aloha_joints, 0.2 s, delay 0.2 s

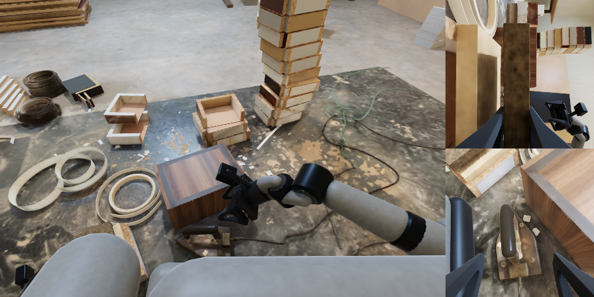R joints -8 43 -48 -131 8 45 -33, 360 60 209, 5 72 -69, 98 -18 -12, 65. L joints 40 50 35 -70 72 55 -83, 248 442 112, 84 -53 -7, 5 -6 100, 22. Torso joints 23. Base. Camera 65 61 740, 69 0 -72, 0 -100 -1
[0.699, 0.870, 0.603, -1.228, 1.264, 0.957, -1.445, 0.24, -0.144, 0.757, -0.841, -2.284, 0.145, 0.789, -0.584, 0.72, 0.023, 0.000, 0.000, 0.000]

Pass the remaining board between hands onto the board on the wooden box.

[0.637, 0.871, 0.526, -1.144, 1.225, 0.911, -1.492, 0.00, -0.231, 0.694, -0.977, -2.239, 0.055, 0.818, -0.583, 0.72, 0.023, 0.000, 0.000, 0.000]
